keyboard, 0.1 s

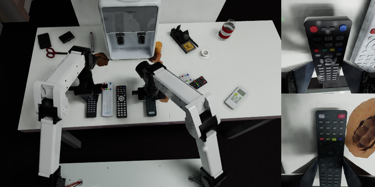R 69 866 366, 1 100 -2, 100 0 6, 45. L -207 866 357, 8 88 -46, 100 -7 5, 47. Camera 893, 2 91 41, 100 -3 0

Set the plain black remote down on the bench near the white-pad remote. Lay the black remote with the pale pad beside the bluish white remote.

R> f2 w1 x45 L> f2 x46
